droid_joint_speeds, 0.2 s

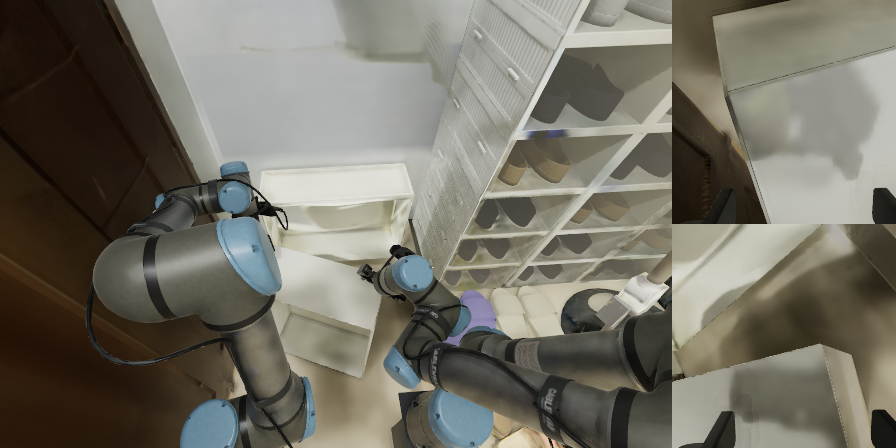R joints -43 -69 -154 -27 79 81, 356 -142 343, 39 10 -91, -54 -78 -32, 87. L joints -77 -108 -101 -86 92 46, 468 223 345, -42 -9 -90, -48 -82 31, 88. Camera -76 -5 1190, 63 -3 -78, -6 -100 -2

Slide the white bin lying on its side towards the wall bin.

[0.04, -0.23, -0.01, 0.23, -0.01, 0.04, 0.01, -0.08, 0.00, -0.10, 0.10, -0.03, -0.07, 0.00]
